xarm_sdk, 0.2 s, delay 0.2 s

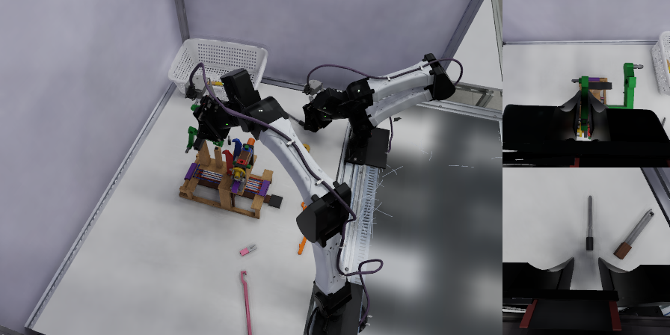R 182 -313 48, 66 -34 -67, -47 -88 -1, 45. L 433 51 327, 86 -3 -51, -3 -100 0, 12. Camera 126 621 1074, 16 -55 -82, -96 -28 -1
right.set_servo_cartesian([181.6, -313.4, 47.9, -179.0, -48.1, -28.8])
right.set_gripper_position(457)
left.set_servo_cartesian([433.3, 50.7, 326.6, 179.6, -59.3, -1.5])
left.set_gripper_position(121)

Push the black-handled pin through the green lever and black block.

right.set_servo_cartesian([183.6, -322.7, 48.0, -178.8, -48.2, -29.2])
right.set_gripper_position(461)
left.set_servo_cartesian([433.4, 50.6, 326.6, 179.6, -59.3, -1.5])
left.set_gripper_position(0)
